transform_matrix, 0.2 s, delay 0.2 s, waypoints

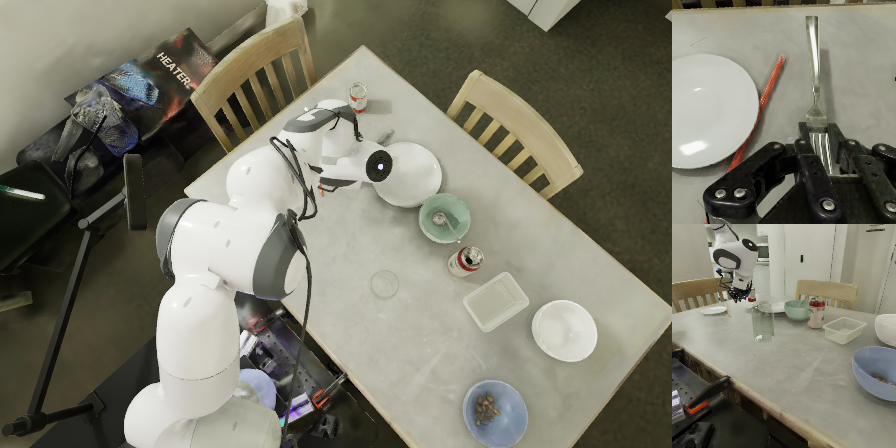R 621 352 51, 15 61 -78, 99 -15 7, 23. Camera 259 -50 1107, 19 20 -96, 73 -69 -1
matrix: 0.073 0.986 0.148 0.621 0.780 -0.149 0.607 0.352 0.621 0.071 -0.780 0.051; gripper: 0.023

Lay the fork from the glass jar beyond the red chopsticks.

matrix: 0.153 0.977 0.147 0.626 0.757 -0.212 0.618 0.355 0.635 0.017 -0.772 0.036; gripper: 0.000
